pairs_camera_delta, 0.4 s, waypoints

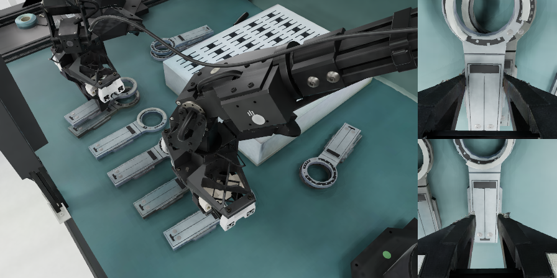R -6 91 506, 1 64 77, 56 64 -53, 17. L -217 -74 686, 1 62 79, 73 53 -43, 32. Camera 510, -1 -64 -77

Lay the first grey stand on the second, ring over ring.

R: position x=+0 y=+0 z=+0 rotation rx=-0.1 ry=+0.2 rz=-0.3 grip=-1 | L: position x=+2 y=+8 z=-5 rotation rx=-0.9 ry=+0.2 rz=+0.1 grip=-32
